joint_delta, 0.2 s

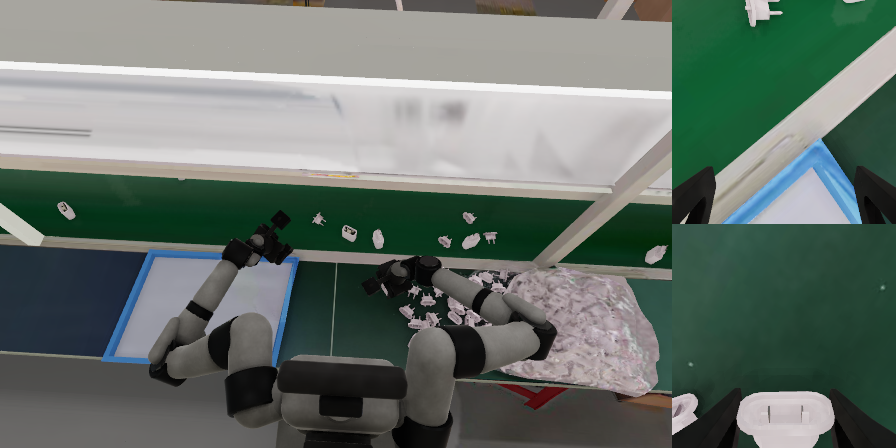R joints -41 56 -67 -109 -19 9 -62, 357 -126 52, -12 20 -97, 85 52 0, 45. L joints 2 53 -3 -132 28 61 -26, 460 204 125, 47 -38 -80, -63 -77 0, 74. Camera -83 1 1221, 49 3 -87, 6 -100 0

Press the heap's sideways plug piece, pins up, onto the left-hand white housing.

R519473491465531634532494 L511540528490527480482499
